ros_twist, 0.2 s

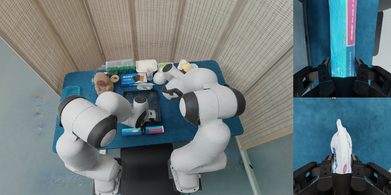R 476 -307 112, -9 -48 -88, -15 -86 48, 33. L 244 12 34, -26 -1 -97, -97 -4 26, 46. Camera -85 -18 1150, 47 0 -88, -4 -100 -2

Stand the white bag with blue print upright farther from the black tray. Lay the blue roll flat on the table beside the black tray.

right_twist: {linear: {x: 0.000, y: 0.000, z: 0.000}, angular: {x: 0.00, y: 0.00, z: 0.00}}
right_gripper: {position: 0.000}
left_twist: {linear: {x: 0.002, y: 0.001, z: -0.001}, angular: {x: 0.00, y: 0.00, z: 0.00}}
left_gripper: {position: 0.006}
